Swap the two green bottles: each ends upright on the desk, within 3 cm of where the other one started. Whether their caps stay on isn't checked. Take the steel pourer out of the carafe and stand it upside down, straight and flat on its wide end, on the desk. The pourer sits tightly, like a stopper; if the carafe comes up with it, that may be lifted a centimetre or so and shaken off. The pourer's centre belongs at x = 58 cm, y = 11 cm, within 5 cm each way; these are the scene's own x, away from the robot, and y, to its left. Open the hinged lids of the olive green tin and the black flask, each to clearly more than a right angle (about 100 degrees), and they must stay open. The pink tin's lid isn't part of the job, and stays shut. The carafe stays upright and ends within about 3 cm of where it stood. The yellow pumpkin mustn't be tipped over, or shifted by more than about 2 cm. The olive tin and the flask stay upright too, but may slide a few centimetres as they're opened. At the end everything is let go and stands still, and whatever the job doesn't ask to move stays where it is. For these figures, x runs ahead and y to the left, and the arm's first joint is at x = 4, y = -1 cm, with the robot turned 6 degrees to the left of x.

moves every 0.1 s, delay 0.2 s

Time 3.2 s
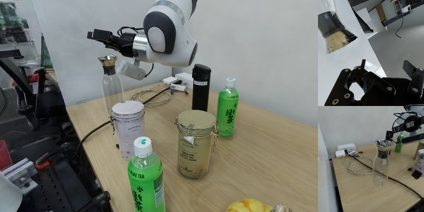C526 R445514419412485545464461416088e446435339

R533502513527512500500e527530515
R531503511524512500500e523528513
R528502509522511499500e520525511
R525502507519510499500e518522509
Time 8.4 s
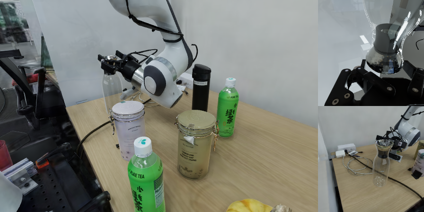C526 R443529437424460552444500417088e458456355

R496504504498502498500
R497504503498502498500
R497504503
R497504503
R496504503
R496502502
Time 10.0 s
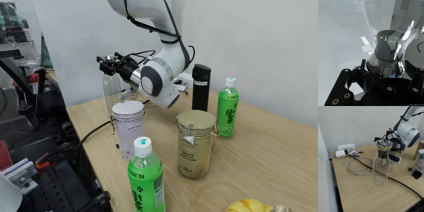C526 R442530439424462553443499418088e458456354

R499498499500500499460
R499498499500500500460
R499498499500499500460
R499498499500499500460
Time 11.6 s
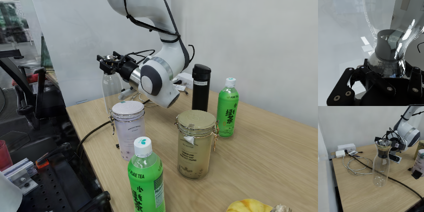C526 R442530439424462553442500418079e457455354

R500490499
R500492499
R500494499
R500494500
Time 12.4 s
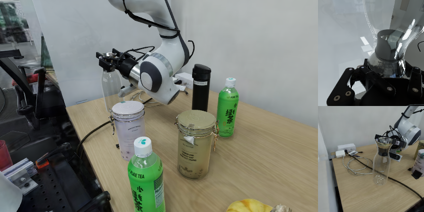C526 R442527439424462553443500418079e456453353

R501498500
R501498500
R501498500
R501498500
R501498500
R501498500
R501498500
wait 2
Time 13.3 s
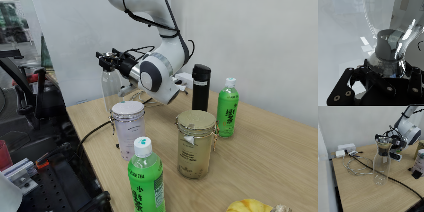C526 R442527439424463553443500418079e456453353

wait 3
R489500495
R477500490
R501499500
R528499512
R510500504
R483501493
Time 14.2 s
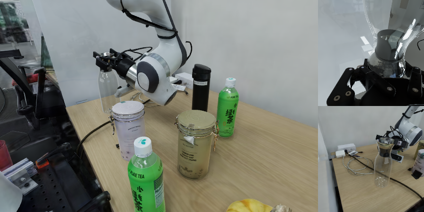C526 R440526438424462553443498418079e456452353

R496505500
R519506510
R503504503
R479505492
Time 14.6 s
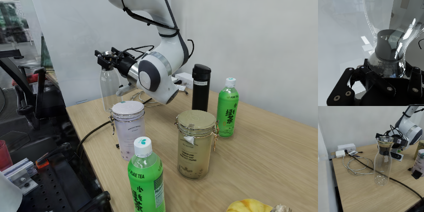C526 R441525438425462553443498418079e456452352

R496507500
R520507511
R503504503
R479505492
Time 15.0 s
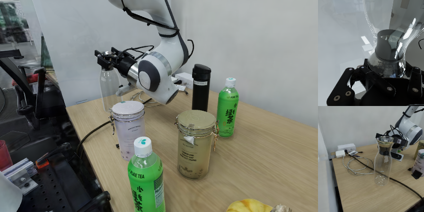C526 R441525438425462553443498418079e456452352

R495507499
R519507510
R503505503
R479505492
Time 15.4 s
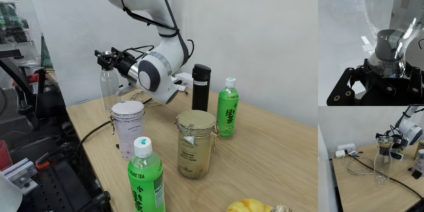C526 R441525438425462553443498418079e456452352

R495507500
R519507510
R503504503
R479504492
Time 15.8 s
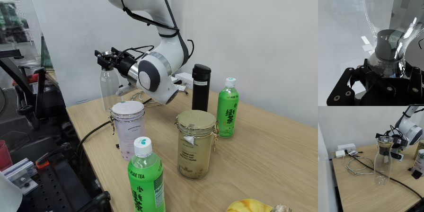C526 R441525438425462553443498418079e456452352

R496507499
R519507510
R503505503
R478506492
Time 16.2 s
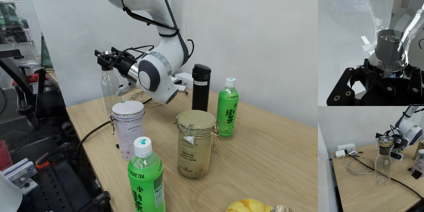C526 R442525438425462553443498418079e456451352

R495510498
R519510509
R514509507
R501509501
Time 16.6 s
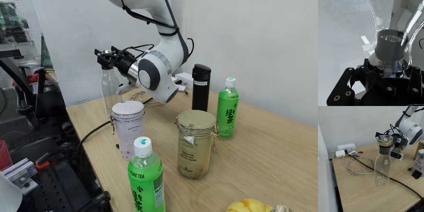C526 R442524438425462553443498418079e456451352

R494512498e504505502
R491513497e503505502
R493512498
R496512498
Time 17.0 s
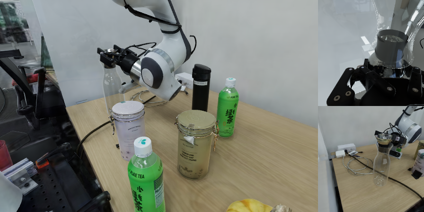C526 R443523439424462553443498418079e456451352

R498513498
R498513498
R498513499
R498512499
R498512499
R498512499
R498512499
R498512499
R498511500
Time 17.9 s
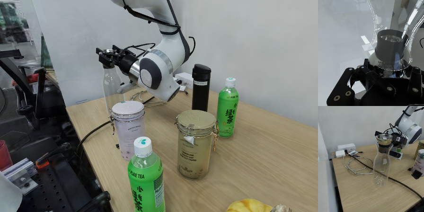C526 R442524439424461553443498418078e456452352

R499509501
R500505502
R500502502
R501500502
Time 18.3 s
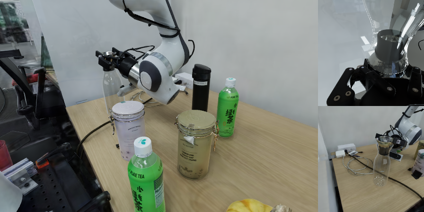C526 R442526438425462553443499418078e457452352

R501500502
R501500502
R501494502
R501488502
R501473502
R501458502
R503445500497500498490
R504437499493501499490
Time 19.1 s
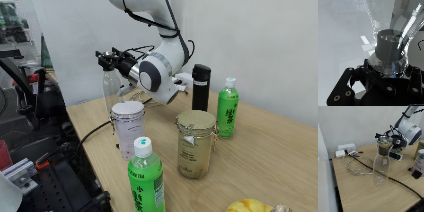C526 R442524439424462553443501418078e456450351

R508449495485502498490
R511465493477504497490
R513481491472506496490
R514490489470506496490
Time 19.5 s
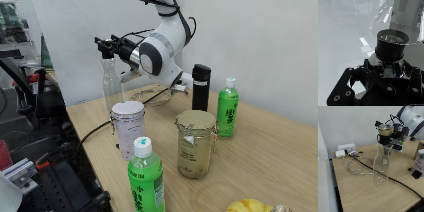C526 R444512439422469554444496417078e450442346

R513494487470506495490
R512496487470505495490
R511496487470505495490
R510496488470505495490
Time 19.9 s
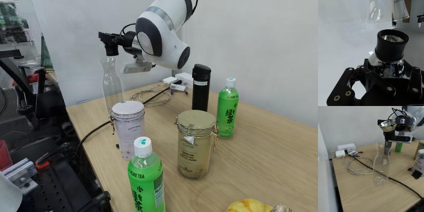C526 R450513437424490564439478424078e442432338

R510496489470505496490
R510496489470505496490
R510497489470506496490
R511499490470506496490
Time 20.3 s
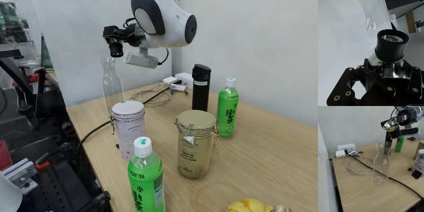C526 R455515434426514566435462435078e435426332

R511500490470506496490
R511501490471506496490
R513503491471506496490
R515504493471506495490
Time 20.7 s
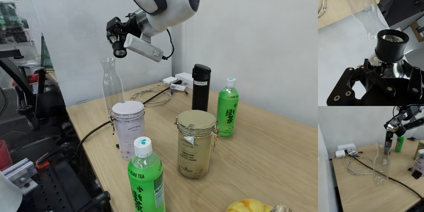C526 R459518430430538561429450450078e429423328

R516506494471506495490
R516508495471507495490
R516510495471507496490
R515512496472507496490
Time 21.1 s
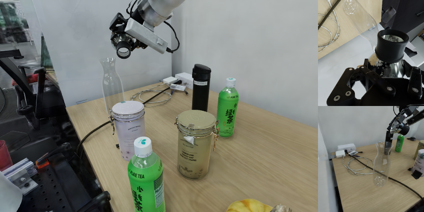C526 R464522426436561547423443470078e427422327

R516515496472507496490
R517519498472507496490
R518524499471507496490
R519527500471507495490
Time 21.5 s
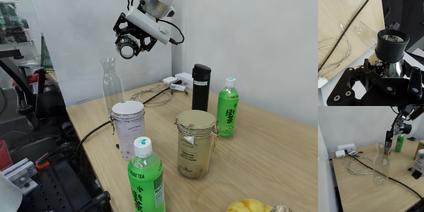C526 R468527422442576531419443489078e427423330

R519530500471507495490
R519531501471507495490
R519533500471507495490
R519534500471508495490
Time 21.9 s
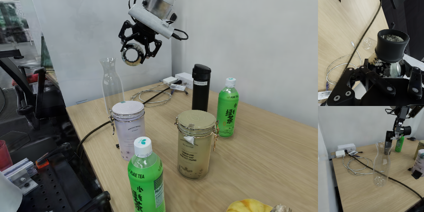C526 R473536419449586510415448507078e431426336

R518535498470508496490
R518535496469507496490
R518535495469507496490
R519535495469507495490
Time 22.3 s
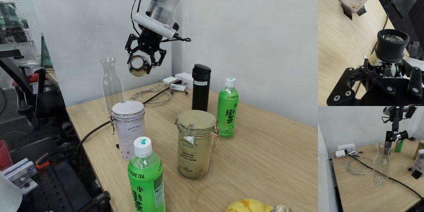C526 R478546417455589491412457521078e436432344

R519535495469507495490
R519535495469507494490
R519536496468507494490
R519536496468507493490
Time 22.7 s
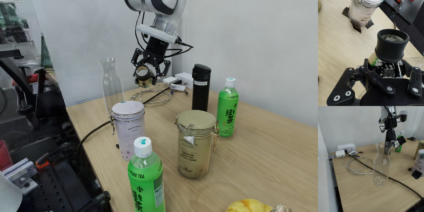C526 R482558414458586469411470535078e441443356

R519539497470507493490
R518542498471506493490
R515535499476505494490
R513536501480504494490
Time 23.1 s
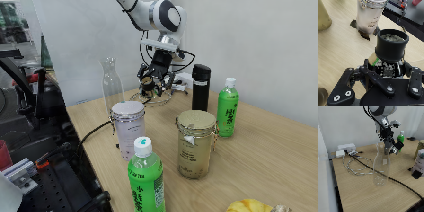C526 R487570411461576449412485545078e446458366

R511536503484503494490
R509528503487503495490
R506526504490502495490
R504523504492502496490
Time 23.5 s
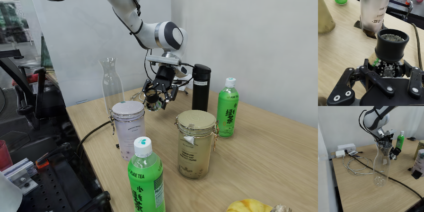C526 R490583410462570439412493548078e449474373

R502519504493502496490
R501513504494502496490
R500509504495502497490
R499506504496502497490
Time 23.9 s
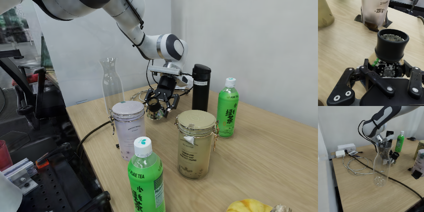C526 R491592410462568437412496548078e450484375

R499504504496502497490
R499504504496502497490
R499504504496503497490
R498502503496503497490
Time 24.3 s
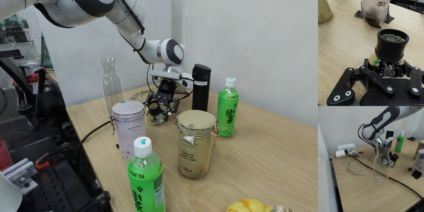C526 R491595410463568437412496548078e451488376

R498502503496503497490
R497502503496503498490
R498500504497503498490
R498500504497503498490
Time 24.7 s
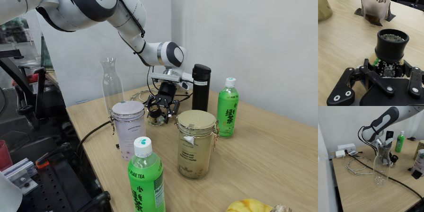C526 R491597410463567436412497548078e451490376

R498500504497503497490
R497500504497503497490
R497500504498503498490
R497500504498502498490
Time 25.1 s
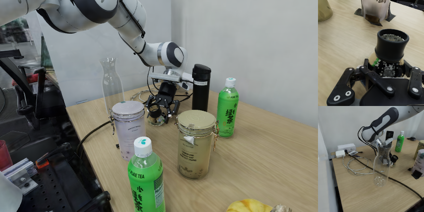C526 R491597410463567436412497548078e451490376

R497500504498502498490
R497500504498502498490
R497500504498502498490
R497500504498502498490
R497500504498502498490
R497499503498502498490
R497499502
R498499501
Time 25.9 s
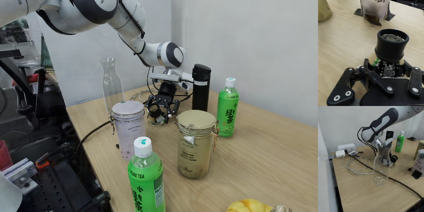C526 R491597411464567435413500549078e450491377

R498499500
R499499499
R499499499
R499499499
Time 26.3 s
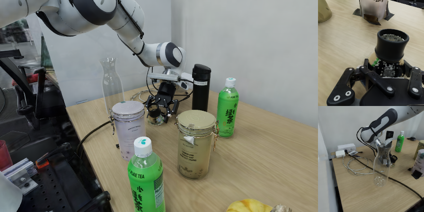C526 R491597411464567435413500549078e450492377

hold
hold
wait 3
R499499500500500501514
R500499500500500501510
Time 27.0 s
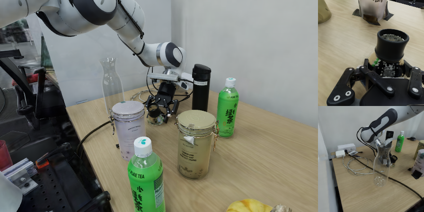C526 R491597411464567435413501549078e450492377

R500499500500500501510
R501499500500500500505
R501498500
R501498500
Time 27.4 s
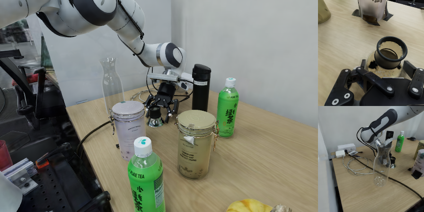C526 R490598411463566435413500550088e450492377

R501498500
R501498500
R501498500
R501498500
R501498500
R503494503
R504490505
R507478511
R510468516501501499500
R511454516504505492500
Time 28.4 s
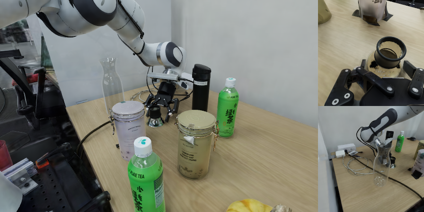C526 R491595412463567435413501550088e450491377

R510445514507509485500
R510441508510513478500
R508439503513516474500
R505443496513517473500
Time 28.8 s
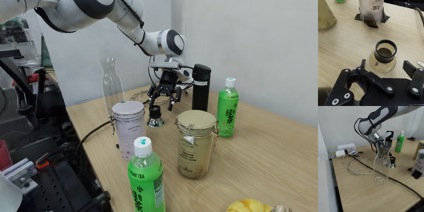C526 R497583418468574441417509555088e448483376

R503448489514518473500
R503455486514518473500
R504460485514518473500
R505462485514517472500
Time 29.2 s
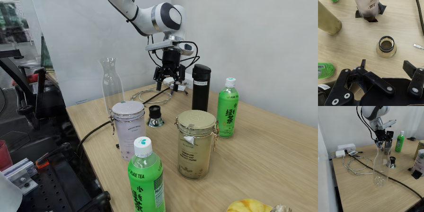C526 R504567422484589457433522571088e439460371

R507463486513516471500
R508464487513516471500
R509464489513515471500
R510465490513515472500
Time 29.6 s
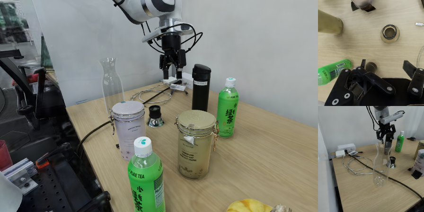C526 R512555422505595470456529585088e430444364

R511466491514514472500
R511468492514514472500
R511470492514514472500
R511474493514514472500
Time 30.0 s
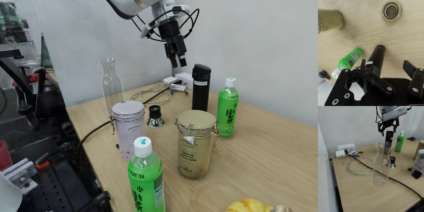C526 R520543421530593479482527595088e422436357

R512477495514513472500
R511485496514512474500
R511491496513511476500
R509501496511509481500
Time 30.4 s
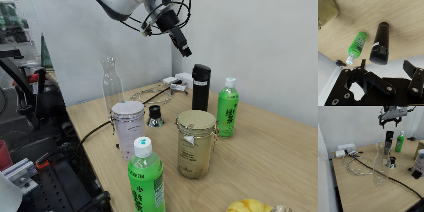C526 R528533420555582484506516599088e416432354

R509508497508507483500
R507513498505504488500
R505515499503501491500
R502513500501499494500
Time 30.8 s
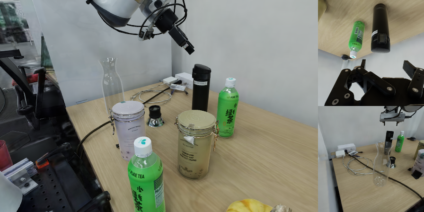C526 R531531419567573485520502598088e412433356

R499511500500497497500
R497509500499496499500
R496508500499496500500
R495507500499495500500
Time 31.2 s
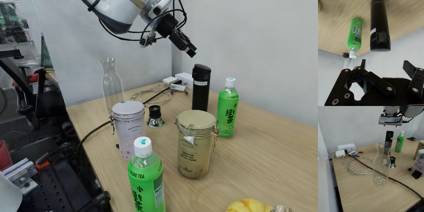C526 R533533419570570484523499597088e410435359

R495507500499495500500
R495507501499495500500
R494508500499496501500
R494509500499496501500
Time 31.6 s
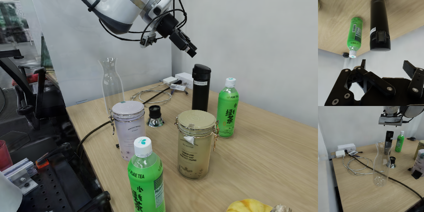C526 R533532419570569484522499597088e410435359

R494509500499496501500
R494509500499496501500
R494509500499496501500
R494509500499496501500
R494508500499496501500
R496506499499497500500
R497503500
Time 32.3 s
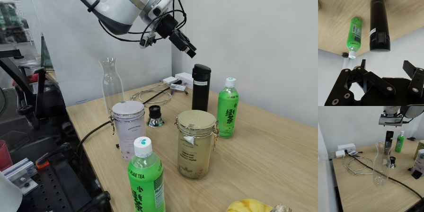C526 R532533419571569485520500598088e410435359

hold
hold
hold
hold
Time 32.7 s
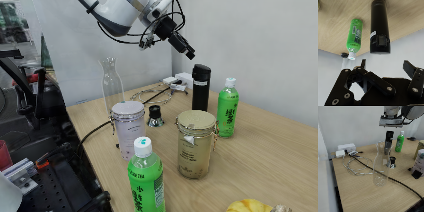C526 R532534419571569486519500598088e409435359

hold
hold
hold
hold
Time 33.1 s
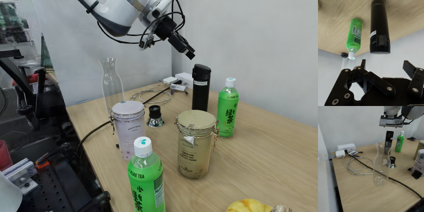C526 R532534419571569486519500598088e409435359

R503505499
R505510498
R510517496
R514522496
R515520496
R515519498
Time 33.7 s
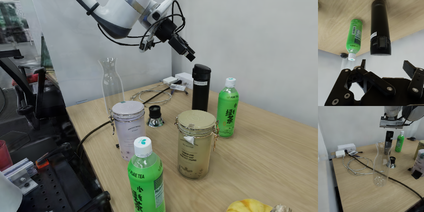C526 R533537418571569487518500598088e409437361

R513517500
R512515502
R510511504
R510510505
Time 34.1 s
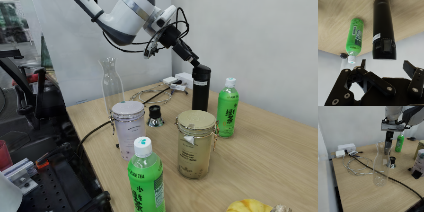C526 R536541416572568486518501598088e411439364

R511509506
R511509506
R511508505
R510508505
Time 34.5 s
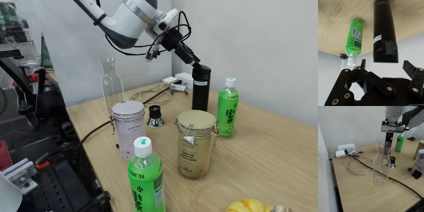C526 R538544416572568486518501598088e412441366

R509508505
R508506506
R507505506
R506504506
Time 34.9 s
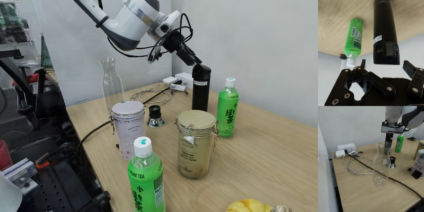C526 R539545416572568486518501598088e412442366

R505503506
R505503506
R505503505
R504502504
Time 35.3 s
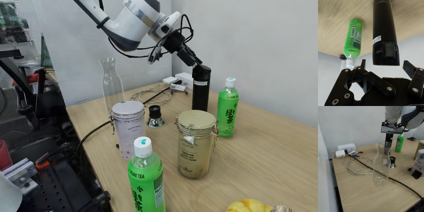C526 R539545416572568486519500598088e413442367

R503502503
R503502503
R503502503
R503502503
R503502503
R503502503
R503501502
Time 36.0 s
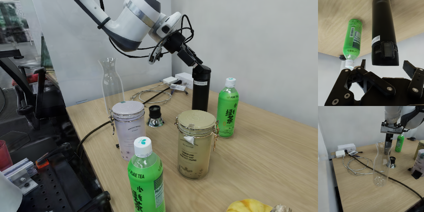C526 R539545416571569486519499598088e413443367

R502501501
R501500501
hold
hold
